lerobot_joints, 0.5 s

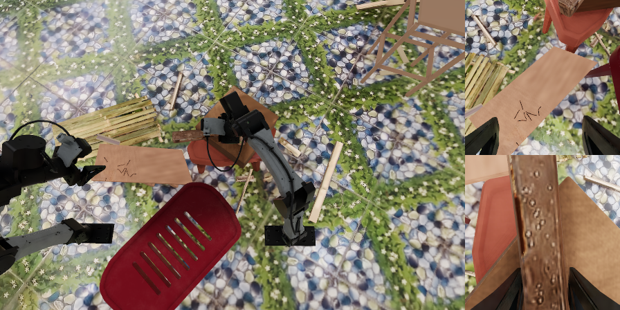R joints 32 116 122 -71 -16 -60, 374 -135 389, 20 45 -87, 97 4 24, 40. L joints -33 74 99 -77 9 9, 233 245 501, 43 -45 -78, -71 -70 2, 72. Camera 57 -181 1199, 27 0 -96, 1 -100 0
{"right_j1.pos": 32.4, "right_j2.pos": 115.6, "right_j3.pos": 121.8, "right_j4.pos": -71.3, "right_j5.pos": -15.7, "right_j6.pos": -59.5, "right_grip.pos": 41, "left_j1.pos": -32.6, "left_j2.pos": 74.4, "left_j3.pos": 99.3, "left_j4.pos": -77.0, "left_j5.pos": 8.5, "left_j6.pos": 9.2, "left_grip.pos": 73}

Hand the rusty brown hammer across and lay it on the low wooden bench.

{"right_j1.pos": 43.9, "right_j2.pos": 105.4, "right_j3.pos": 115.2, "right_j4.pos": -64.5, "right_j5.pos": -14.9, "right_j6.pos": -52.7, "right_grip.pos": 0, "left_j1.pos": -45.4, "left_j2.pos": 79.0, "left_j3.pos": 102.4, "left_j4.pos": -69.7, "left_j5.pos": 10.2, "left_j6.pos": 11.3, "left_grip.pos": 73}
